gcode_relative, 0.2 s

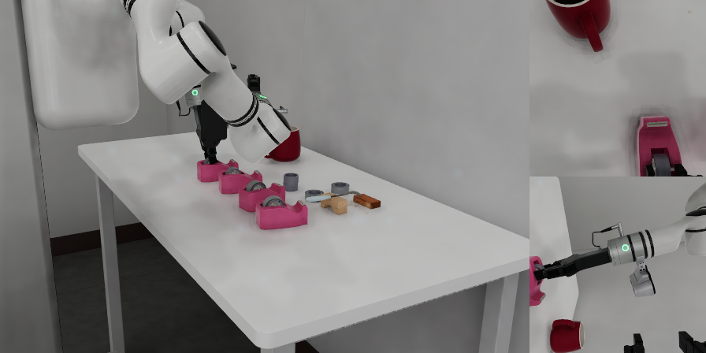R 341 -16 240, 36 93 4, 3 -5 100, 45. L 317 175 58, 18 -1 -98, -8 -100 0, 29. Camera -184 -1149 440, 42 86 -29, 90 -44 0

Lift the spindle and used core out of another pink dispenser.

T1 G91 G1 X0.0 Y0.0 Z0.0 A0.0 B0.0 C0.0 S46.0
T2 G91 G1 X-0.2 Y0.4 Z-0.9 A-0.1 B0.1 C-0.1 S0.0
